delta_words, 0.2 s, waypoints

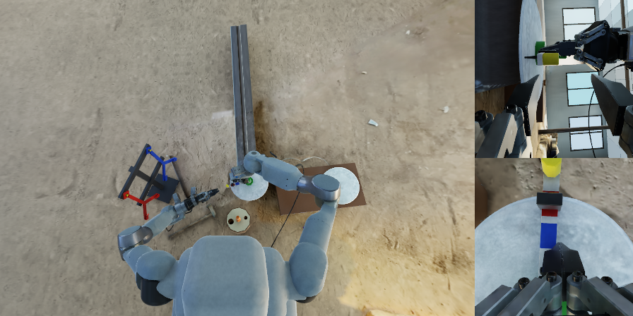R -6 1350 373, -24 97 -5, -31 -3 95, 0. L -130 1334 316, 90 -8 43, -7 -100 -4, 46. Camera 1516, -1 93 36, 100 1 0

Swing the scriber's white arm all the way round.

R right 8 down 1 near 28 tipaway 0 L right 0 tipaway 0 open 1
